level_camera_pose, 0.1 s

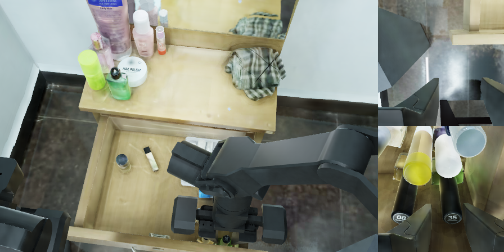R 64 738 128, -2 96 -28, 99 -1 -11, 24. L -248 584 113, 1 99 14, 99 1 -13, 32. Camera 684, 0 90 43, 100 0 0
R516685282498596472599499489024 L438646278501599514599501487032

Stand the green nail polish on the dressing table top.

R516685282498596472599499489007 L438646278500599514599501487033
